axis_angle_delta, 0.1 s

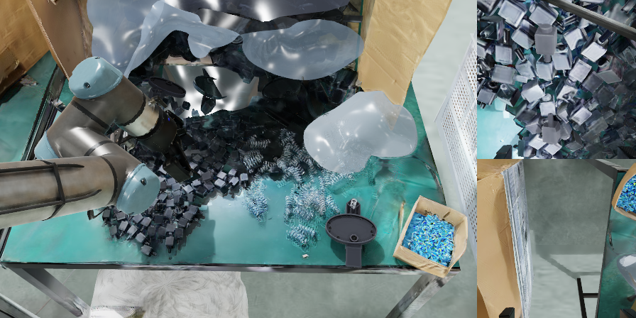R 372 -542 411, 47 -1 -88, 2 100 0, 88. L 518 154 78, 9 -41 -91, 98 21 0, 88. Camera -1 -4 842, 56 7 -82, 4 -100 -5

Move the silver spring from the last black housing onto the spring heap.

left position: 0.1 -0.4 0.0; rotation: 0.27 0.07 -0.96 1.2
